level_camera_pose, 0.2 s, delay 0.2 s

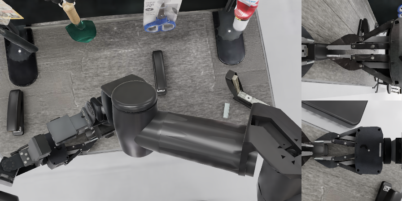R -132 872 99, -28 95 -14, -45 0 89, 9. L -162 922 85, 81 43 41, 45 1 -89, 29. Camera 942, 0 98 19, 100 0 0
R467718275472595486455500589009 L459731271581543541545501411029

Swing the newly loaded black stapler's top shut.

R469709276472595486455500589008 L459731271581543541545501411000
